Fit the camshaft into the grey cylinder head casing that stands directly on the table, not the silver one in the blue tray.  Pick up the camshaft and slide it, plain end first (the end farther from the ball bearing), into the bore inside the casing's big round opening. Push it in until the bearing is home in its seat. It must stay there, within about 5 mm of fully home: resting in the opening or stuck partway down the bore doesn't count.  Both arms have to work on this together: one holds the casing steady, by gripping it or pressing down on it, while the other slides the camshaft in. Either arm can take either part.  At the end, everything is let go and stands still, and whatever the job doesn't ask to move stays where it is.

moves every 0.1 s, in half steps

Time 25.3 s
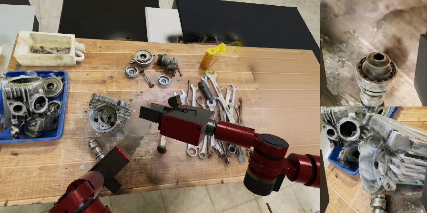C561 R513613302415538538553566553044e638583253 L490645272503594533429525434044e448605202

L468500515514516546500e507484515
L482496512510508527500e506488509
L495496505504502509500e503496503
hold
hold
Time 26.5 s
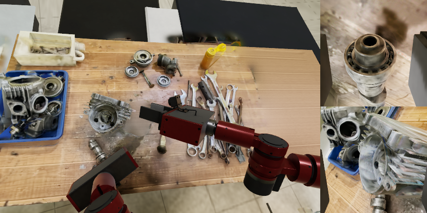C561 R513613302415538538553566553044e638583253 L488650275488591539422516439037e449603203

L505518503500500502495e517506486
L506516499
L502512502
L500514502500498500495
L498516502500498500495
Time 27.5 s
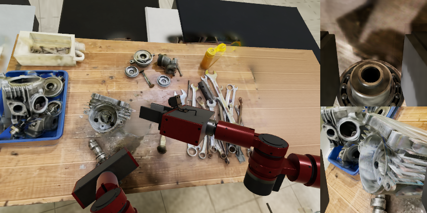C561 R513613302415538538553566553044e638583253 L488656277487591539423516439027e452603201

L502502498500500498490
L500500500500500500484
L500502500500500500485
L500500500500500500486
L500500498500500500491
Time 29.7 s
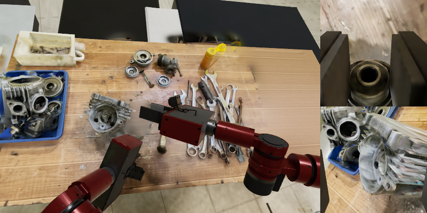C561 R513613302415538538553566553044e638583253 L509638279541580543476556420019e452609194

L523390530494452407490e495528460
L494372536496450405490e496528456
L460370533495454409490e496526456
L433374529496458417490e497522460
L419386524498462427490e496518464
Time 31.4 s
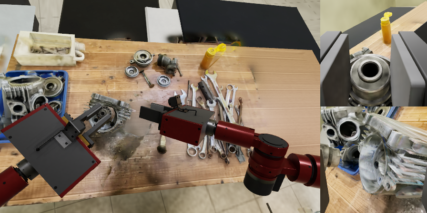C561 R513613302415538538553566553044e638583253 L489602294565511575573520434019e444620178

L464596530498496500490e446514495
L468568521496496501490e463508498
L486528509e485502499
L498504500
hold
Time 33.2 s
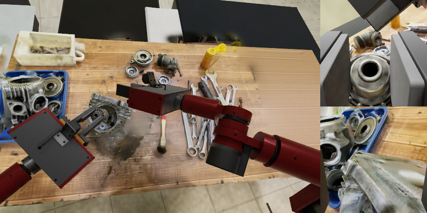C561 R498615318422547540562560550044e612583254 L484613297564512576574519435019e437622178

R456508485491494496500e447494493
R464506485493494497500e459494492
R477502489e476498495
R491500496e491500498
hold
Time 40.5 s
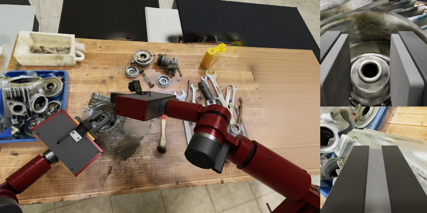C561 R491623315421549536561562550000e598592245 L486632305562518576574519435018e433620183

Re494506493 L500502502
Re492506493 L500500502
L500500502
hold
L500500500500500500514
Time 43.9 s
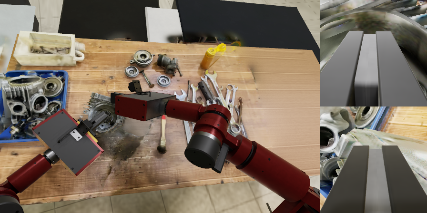C561 R491623315421549536561562550000e598593245 L486632305562518576574520435000e433620184

L502504502
L500504502
L500506502
L500506502
L500504502
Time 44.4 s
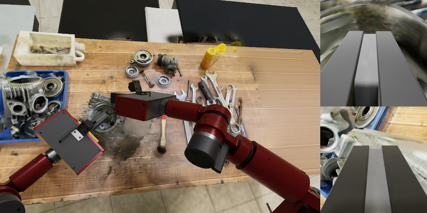C561 R491623315421549536561562550000e598593245 L486633306562518576574519435000e433619184

hold
hold
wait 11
R502492500 L499492494
R502480500 L498480490
R500484500 L499486496
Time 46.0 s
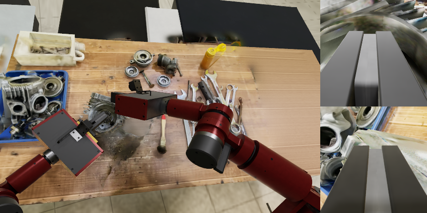C561 R491622315421550536561562549000e598592245 L486631305562518576573520435000e433620183

R504484499 L499488494
R509478496 L495484489
R512474497 L493482487
R510476498 L494482489
R510476498502500500514 L493480487500498498514
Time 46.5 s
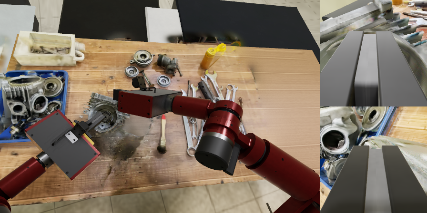C561 R493616314421550536561561550005e601593246 L484627302562518576574520435005e435621181

R511476495502500500510 L493478485500498498510
R511478495e501508496 L495480485
R508482498500500500533e497506495 L495482489500500500525
R501484496498500500534 L496482491500500500525
R502490500498500500516 L499490494500500500509
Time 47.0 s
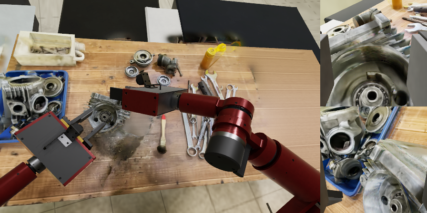C561 R495611313421550536562561550044e602593246 L483622299562518576574520436037e437622178

R500496502
hold
hold
hold
hold
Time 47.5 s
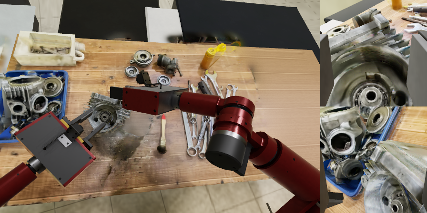C561 R495611313421550535562561549044e602593246 L483622298562518576574519436037e437622178

hold
hold
hold
hold
hold
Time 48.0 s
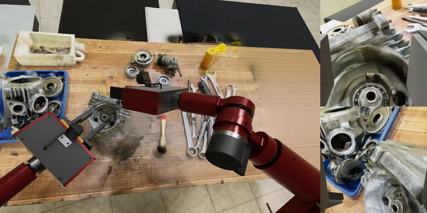C561 R496611313421550535562561549044e602593246 L483622298562518576574519436037e437622178

hold
hold
hold
hold
hold
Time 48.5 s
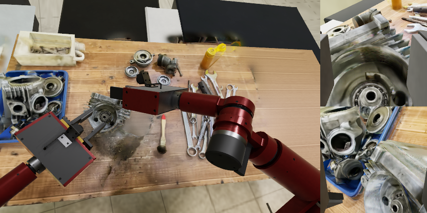C561 R496611313421550535562561549044e602593246 L483622298562518576574519436037e437622178

done
